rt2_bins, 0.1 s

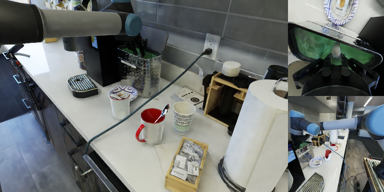R 855 184 193, 37 1 -93, -33 94 -12, 31. Camera 227 -560 545, 56 63 -53, 75 -66 1

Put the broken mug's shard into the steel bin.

0 128 128 117 128 135 127 254
